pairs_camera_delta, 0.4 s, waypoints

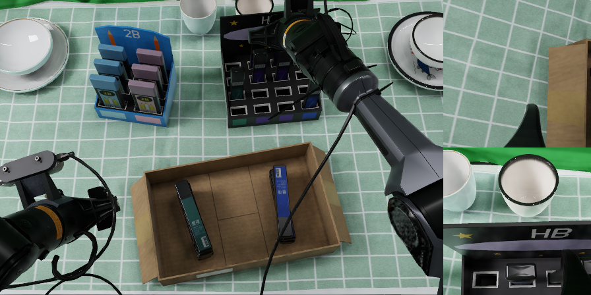R 110 -205 844, -7 -33 94, 100 -9 4, 22. L -191 88 703, 16 -5 99, 94 -29 -16, 62. Camera 851, -1 -39 -92

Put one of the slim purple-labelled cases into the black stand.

R: position x=+0 y=+7 z=+15 rotation rx=-0.2 ry=+0.1 rz=-0.2 grip=-22 | L: position x=+0 y=+0 z=+0 rotation rx=+0.0 ry=+0.0 rz=+0.1 grip=+1
